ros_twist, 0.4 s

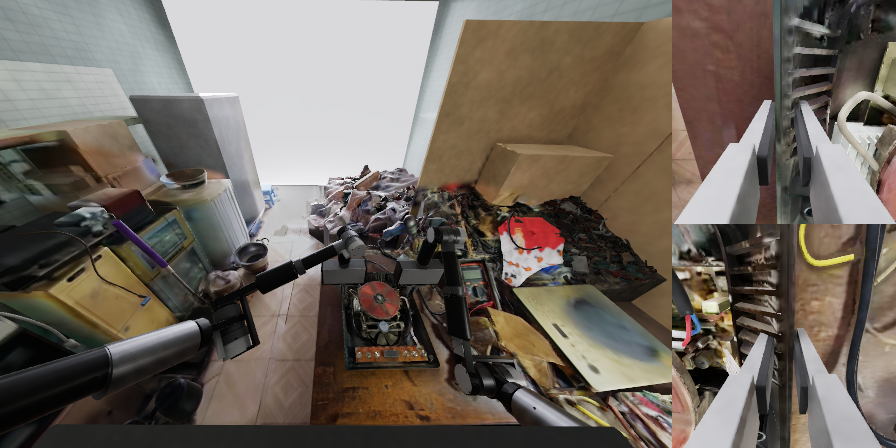R 571 -292 45, 0 0 -100, 3 -100 0, 10. L 569 -30 48, 1 -1 -100, 3 -100 1, 10. Base. Camera 137 1 691, 81 0 -59, 0 -100 1

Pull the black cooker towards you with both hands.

right_twist: {linear: {x: -0.028, y: 0.003, z: 0.001}, angular: {x: 0.01, y: 0.00, z: 0.00}}
right_gripper: {position: 0.003}
left_twist: {linear: {x: -0.029, y: 0.002, z: 0.000}, angular: {x: 0.01, y: 0.01, z: 0.00}}
left_gripper: {position: 0.004}
cmd_vel: {linear: {x: 0.000, y: 0.000}, angular: {z: 0.000}}
